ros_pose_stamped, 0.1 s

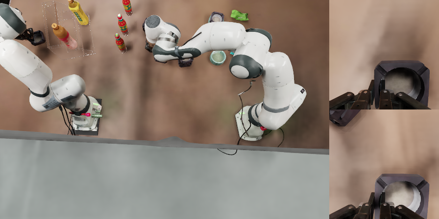R 358 101 76, 3 1 -100, -17 -99 -1, 12. L 409 922 76, 3 0 -100, 41 -91 1, 12. Camera -202 12 1210, 18 1 -98, 6 -100 0
right_pose: {position: {x: 0.3580, y: 0.1010, z: 0.0761}, orientation: {x: -0.996, y: 0.084, z: -0.012, w: 0.006}}
right_gripper: {position: 0.0119}
left_pose: {position: {x: 0.4092, y: 0.9223, z: 0.0758}, orientation: {x: 0.978, y: 0.208, z: 0.014, w: 0.003}}
left_gripper: {position: 0.0120}

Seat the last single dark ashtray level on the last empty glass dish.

right_pose: {position: {x: 0.3481, y: 0.0901, z: 0.0827}, orientation: {x: -0.996, y: 0.084, z: 0.002, w: -0.005}}
right_gripper: {position: 0.0000}
left_pose: {position: {x: 0.3991, y: 0.9158, z: 0.0825}, orientation: {x: 0.977, y: 0.213, z: 0.002, w: 0.002}}
left_gripper: {position: 0.0000}
